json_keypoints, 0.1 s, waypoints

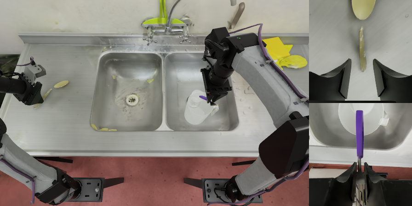R 312 -210 295, 4 -1 -100, 8 -100 1, 14. L 360 504 192, 31 -28 -91, -65 -76 2, 44. Camera 55 -5 870, 38 0 -92, 1 -100 0
{"right": {"points": [308.0, -208.6, 414.8, 310.9, -193.0, 294.6, 313.6, -227.1, 295.1]}, "left": {"points": [323.8, 537.3, 301.4, 339.7, 479.5, 192.7, 381.3, 528.4, 191.7]}}

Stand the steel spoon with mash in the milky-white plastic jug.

{"right": {"points": [321.9, -208.5, 357.9, 322.9, -200.9, 237.7, 324.5, -220.9, 238.1]}, "left": {"points": [322.8, 535.7, 286.7, 339.8, 478.6, 177.7, 381.1, 527.6, 177.3]}}
